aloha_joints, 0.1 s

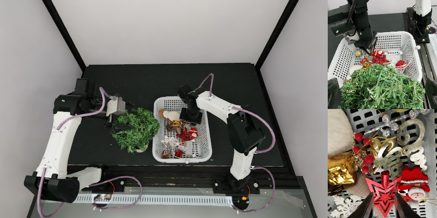R joints 34 106 78 -60 -6 48, 278 -95 72, -2 12 -99, -24 -96 -11, 22. L joints -5 65 77 -80 60 74, 184 142 316, 10 -88 -46, -99 -5 -12, 93. Camera -182 -16 941, 54 4 -84, 2 -100 -4
[-0.090, 1.143, 1.338, -1.394, 1.054, 1.286, 1.00, 0.585, 1.844, 1.369, -1.050, -0.113, 0.835, 0.24]

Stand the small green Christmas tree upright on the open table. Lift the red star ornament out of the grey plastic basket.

[-0.076, 1.100, 1.206, -1.331, 1.057, 1.296, 1.00, 0.582, 1.852, 1.307, -0.996, -0.132, 0.834, 0.23]
